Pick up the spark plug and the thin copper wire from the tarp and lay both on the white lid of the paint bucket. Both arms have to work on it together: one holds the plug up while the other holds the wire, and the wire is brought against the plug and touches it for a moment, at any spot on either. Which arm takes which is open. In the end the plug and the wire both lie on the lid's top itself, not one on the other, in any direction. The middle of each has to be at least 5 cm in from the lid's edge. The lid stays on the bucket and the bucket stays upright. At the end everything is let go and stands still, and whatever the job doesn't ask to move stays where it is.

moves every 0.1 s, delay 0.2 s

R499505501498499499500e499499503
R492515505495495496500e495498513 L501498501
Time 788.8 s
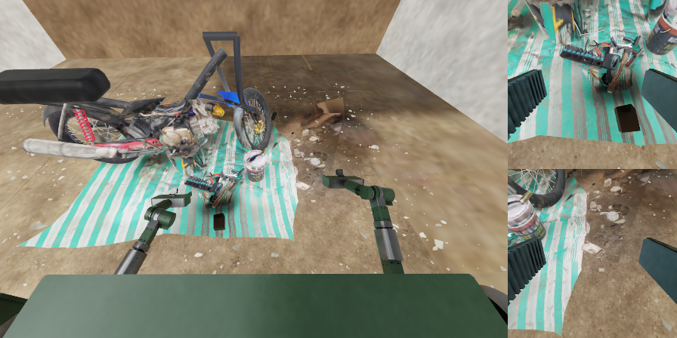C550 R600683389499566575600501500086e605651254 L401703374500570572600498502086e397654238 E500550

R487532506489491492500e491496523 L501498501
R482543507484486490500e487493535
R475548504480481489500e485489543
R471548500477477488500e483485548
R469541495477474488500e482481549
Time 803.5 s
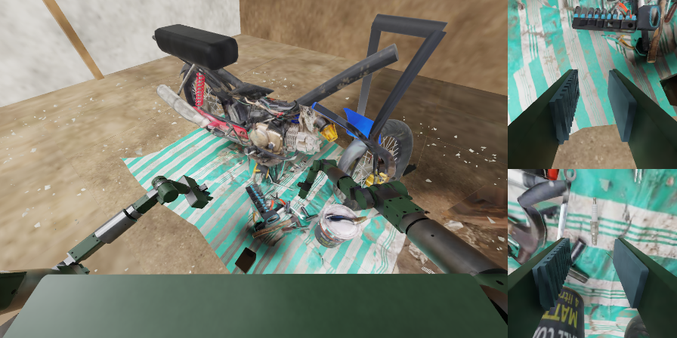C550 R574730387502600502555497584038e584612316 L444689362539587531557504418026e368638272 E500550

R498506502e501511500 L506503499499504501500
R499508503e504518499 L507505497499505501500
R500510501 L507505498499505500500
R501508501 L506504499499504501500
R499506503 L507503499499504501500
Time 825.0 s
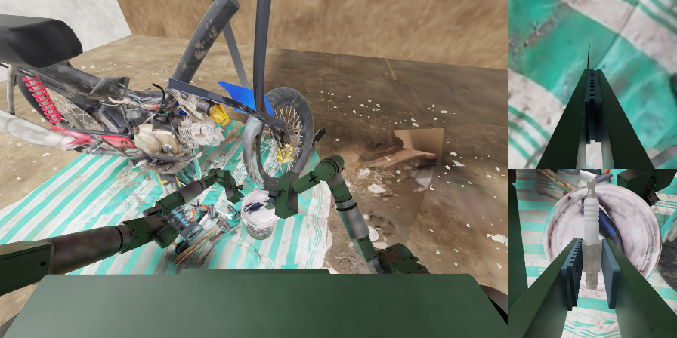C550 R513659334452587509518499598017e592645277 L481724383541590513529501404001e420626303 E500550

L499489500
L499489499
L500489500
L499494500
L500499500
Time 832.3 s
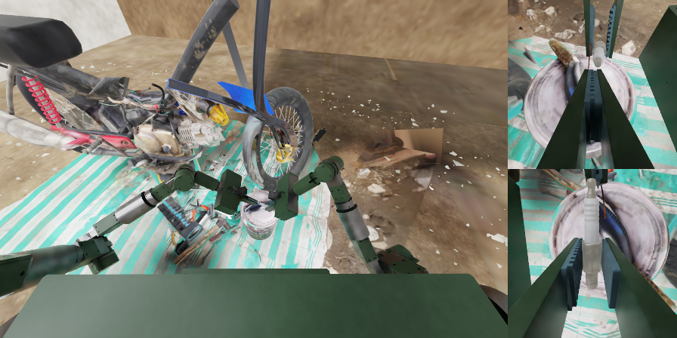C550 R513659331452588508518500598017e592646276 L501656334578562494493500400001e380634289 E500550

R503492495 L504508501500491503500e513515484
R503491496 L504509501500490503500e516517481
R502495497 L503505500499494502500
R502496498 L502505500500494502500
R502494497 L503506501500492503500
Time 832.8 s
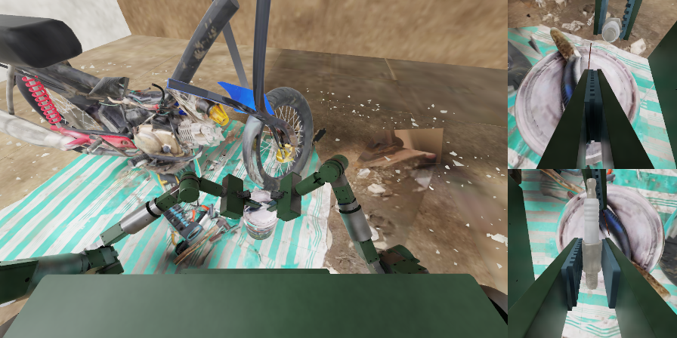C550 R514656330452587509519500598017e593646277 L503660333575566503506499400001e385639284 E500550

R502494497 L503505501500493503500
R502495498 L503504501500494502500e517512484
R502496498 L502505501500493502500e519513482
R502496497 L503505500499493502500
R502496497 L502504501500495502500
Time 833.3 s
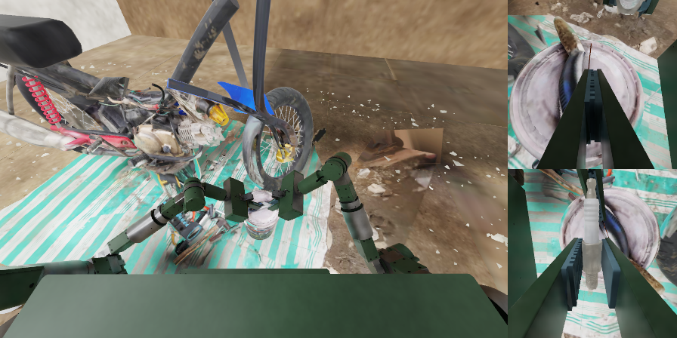C550 R515653329452587509519500598017e592645278 L504662333570570512518499402001e391643279 E500550

R502496498 L502504501500495501500
R502497498 L501504500500495501500e514508486
R501497498 L501504500500496502500e516508486
R501497498 L502503500500495501500
R502497498 L502503501500495501500
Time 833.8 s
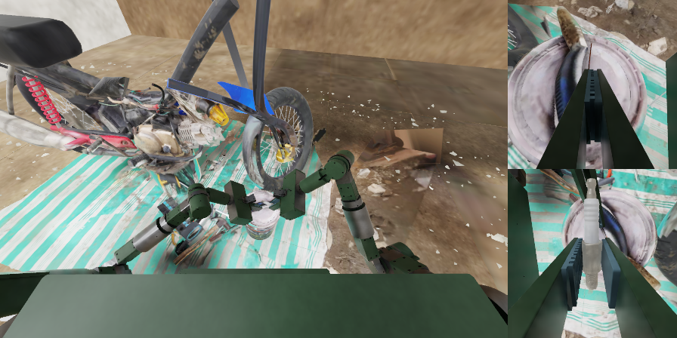C550 R516650329452587509519500598017e593644279 L505665333567572518526500403001e397647273 E500550

R501498498e507499503 L501503501500497501500
R501498498e507498504
R502498498 Le507503494
R502497498 Le508503493
R501497498
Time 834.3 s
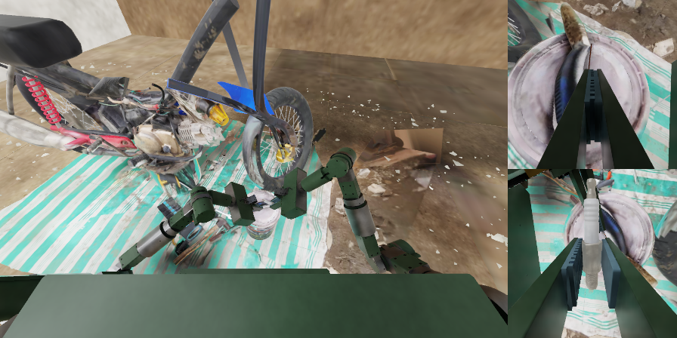C550 R516648328451587509519500598017e593644281 L506665333565573520530500405001e400648270 E500550

R501497498
R501498498
Re506499502
Re506499502 Le505502496
Le505502496
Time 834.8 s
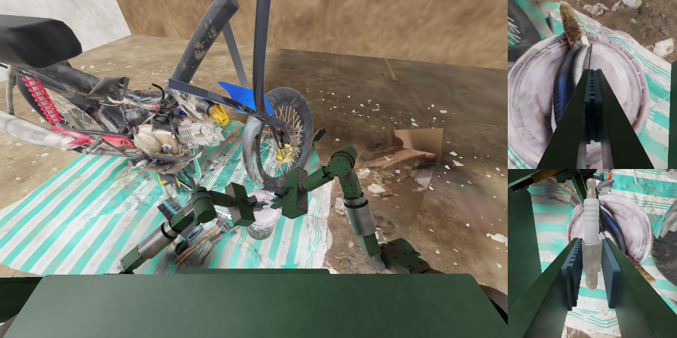C550 R517647328452587509519500598017e594643281 L506665333565573521531500405001e402649269 E500550

hold
hold
hold
L500502500
L500505500
L500505500
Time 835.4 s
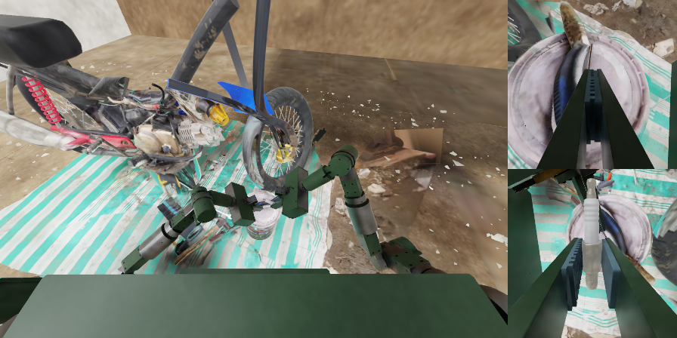C550 R517647328452587509519500598017e595643282 L506665333565573521530500405001e403649268 E500550

L500505500
L500503500
L500504500
L500504500
L500505500e506502496
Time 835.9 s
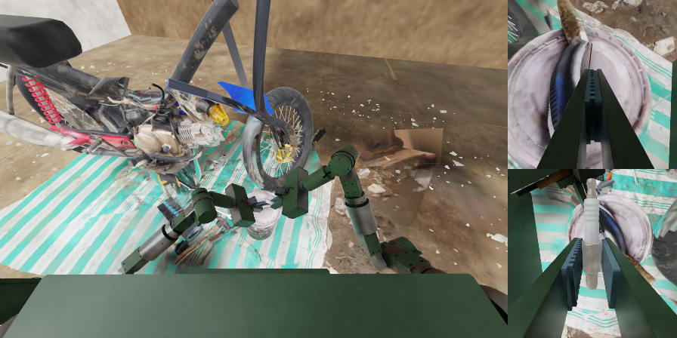C550 R517647328452587509519500598017e595643282 L506667333565573521530500405000e403649267 E500550

L500504500e506502496
L501504500
L500504500
L500504500
L500504500
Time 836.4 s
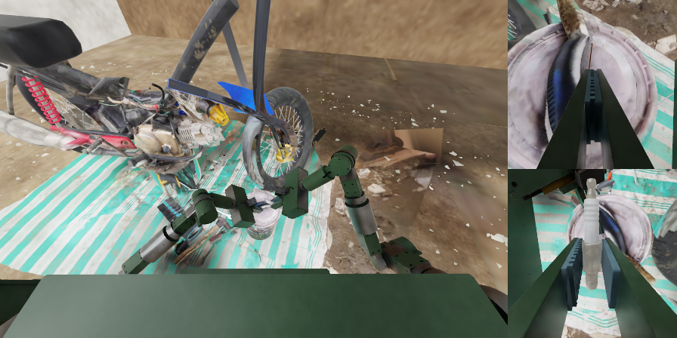C550 R517647328452587509519500598017e595643282 L506669333565573521530500405000e403650265 E500550

L500505500
L501504500
L500502500
hold
hold
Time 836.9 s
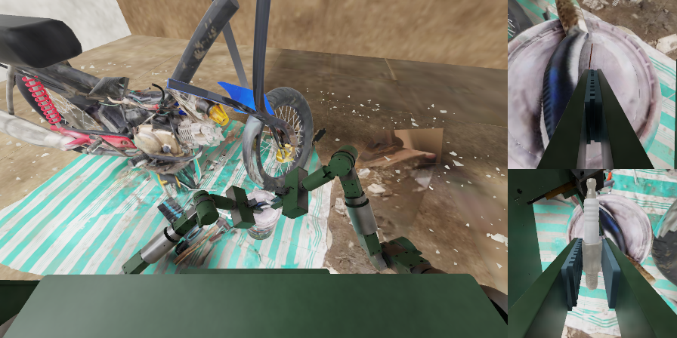C550 R517647328452587509519500598017e595643282 L506671333565573521530500405000e403650265 E500550

hold
L500501500499500501514
L500501500499500501508
hold
hold
hold
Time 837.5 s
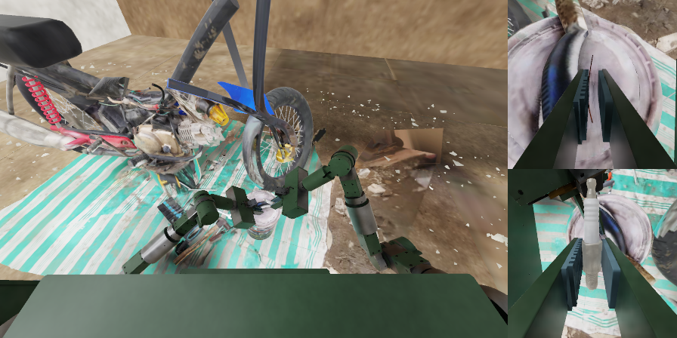C550 R517647328452587509519500598017e595643282 L506671333565574520530500405007e404650265 E500550

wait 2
L501497501
L502494501
L502491501
L503489501
L503487502
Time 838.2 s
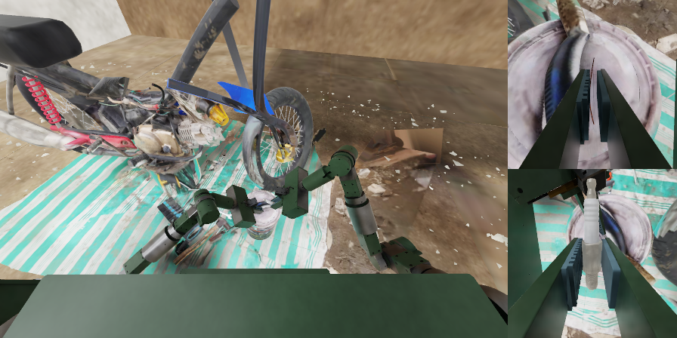C550 R517647328452587509519500598017e595643282 L506669333564574520531499405007e405650266 E500550

L503486502
L503488501
L503488501
L502493501
L501498500
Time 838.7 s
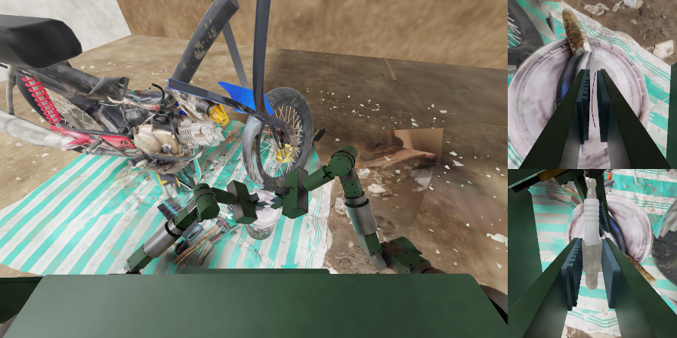C550 R517647328452587509519500598017e595643282 L508663334564574520531499405007e407649269 E500550

hold
hold
L481500513501497500500e488499502
L439495540502492502500e464496508
L408487557504488504500e447490514
L423484545504491503500e455490511
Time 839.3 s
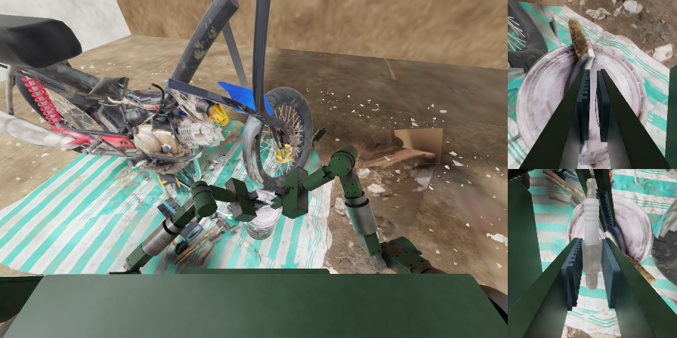C550 R517647328452587509519500598017e594643282 L498660341563574524536500407007e403648271 E500550

L465492519502496501500e480495505
L494498504
L500501500
hold
hold
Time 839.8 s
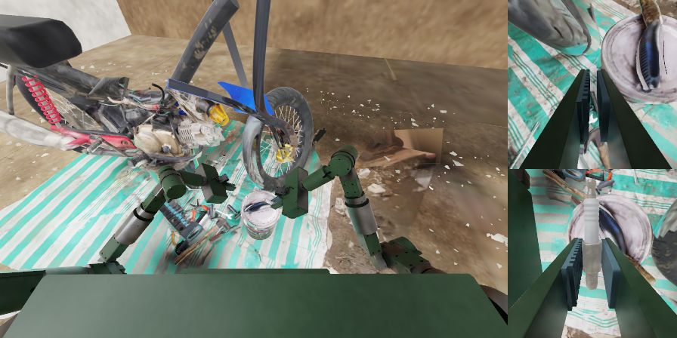C550 R517647328452587509519500598017e593642284 L477657353558575533544505410007e390645274 E500550

R496505500500497498490e497499503
R487518499500489491490e488492515
R481532500500481481490e478484528
R482539502501477474490e471477536
R490537506502477471490e470473536
R500529510503481474490e474475530
R503515509503488484490e484484518
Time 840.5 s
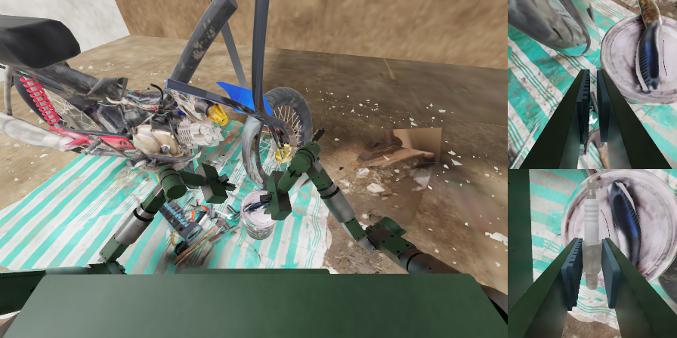C550 R510664329489599498481499598017e585635295 L477657353558575533544505410006e390645274 E500550

R502505505501495493490e493493508
hold
hold
hold
hold
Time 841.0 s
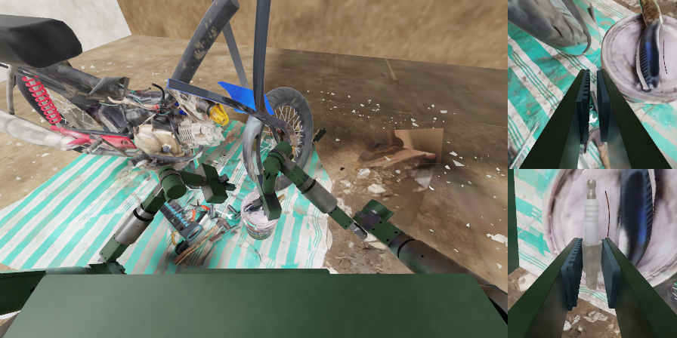C550 R511667331500600500474500597017e580630300 L477657353558575533544505410006e390645274 E500550

R500503500
R499506500
R499507500
R500506500
R500505500e505498504
R500505501e506497505
R500505501
R500505500
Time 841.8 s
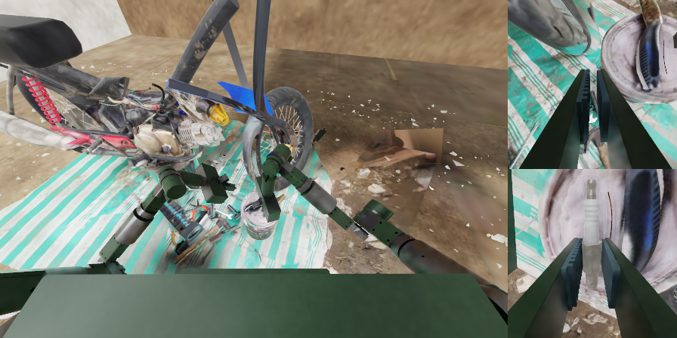C550 R511670330500600500473501596017e580630300 L477657353558575533544505410006e390645274 E500550

R500503500
R500503501
R500504501
R499505500
R499504500e505498504
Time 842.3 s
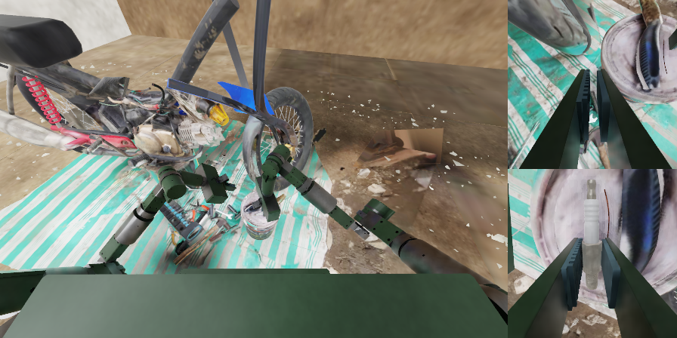C550 R510671331500600500473500596017e581630301 L477657353558575533544505410006e390645274 E500550

R500504500e505497504
R501504501
R500504500
R500502500
hold
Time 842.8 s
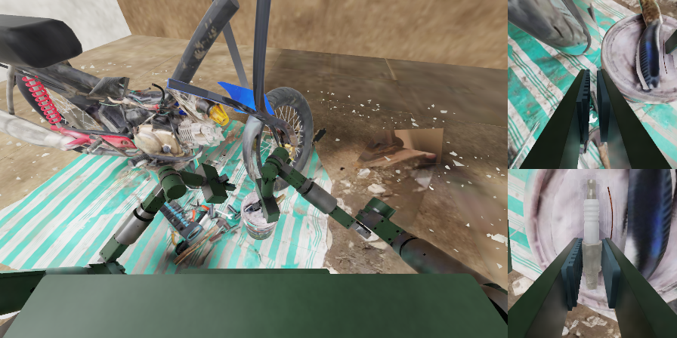C550 R510674331500600500473500596017e582629301 L477657353558575533544505410006e390645274 E500550

hold
hold
R500501500500501500514
R500501500500501500505
hold
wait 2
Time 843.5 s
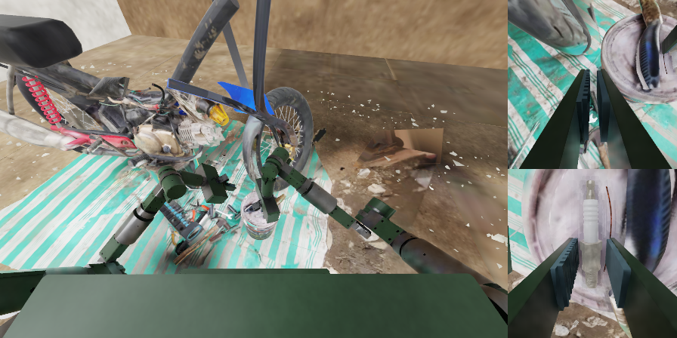C550 R510674331500600500474500596022e582629301 L477657353558575533544505410006e390645274 E500550

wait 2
R500498500
R500495500
R499492500
R500490500
R500488500
R500487500
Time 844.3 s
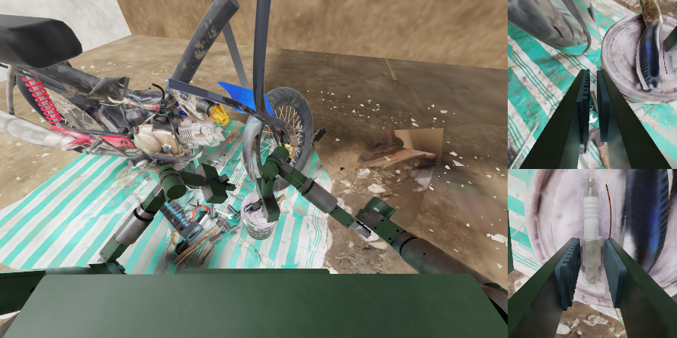C550 R511672331501600500474500597022e582629302 L477657353558575533544505410006e390645274 E500550

R500487500
R500487500
R499488501e501492509
R499487501e501491509
R500487501
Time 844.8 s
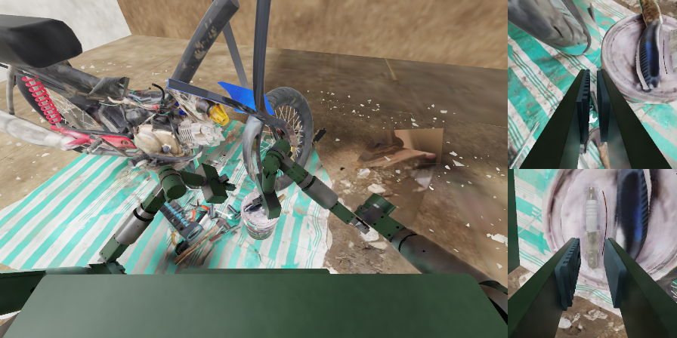C550 R511664331500600500474500597022e581626305 L477657353558575533544505410006e390645274 E500550

R500488500
R500493500
R500498500
hold
hold
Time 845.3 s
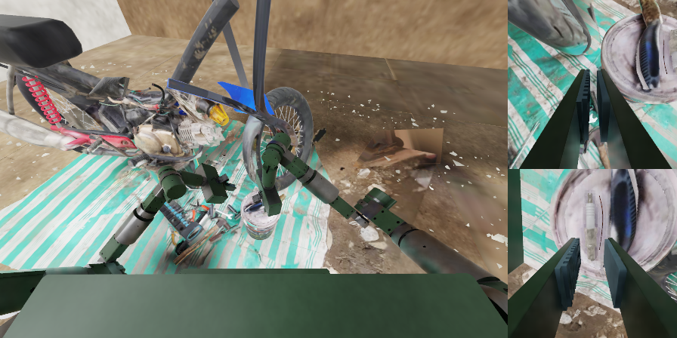C550 R511660331500600500474500597022e581624307 L477657353558575533544505410006e390645274 E500550

hold
hold
hold
hold
hold
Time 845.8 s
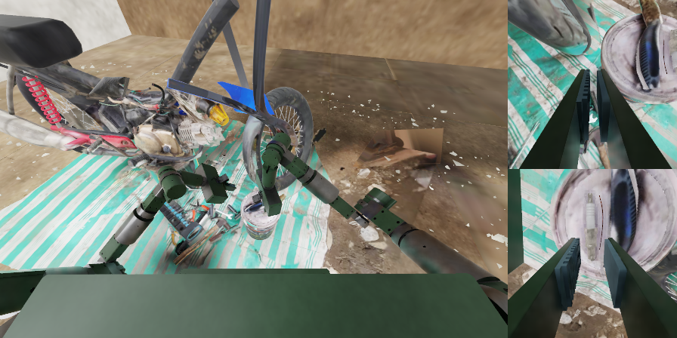C550 R511660331500600500474500597022e581624307 L477657353558575533544505410006e390645274 E500550

hold
hold
hold
hold
hold
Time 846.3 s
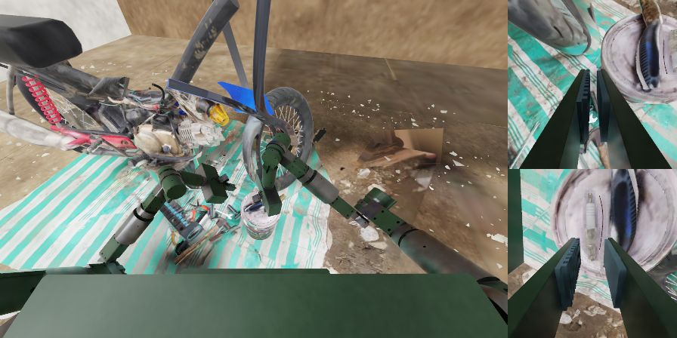C550 R511660331500600500474500597022e581624307 L477657353558575533544505410006e390645274 E500550

done
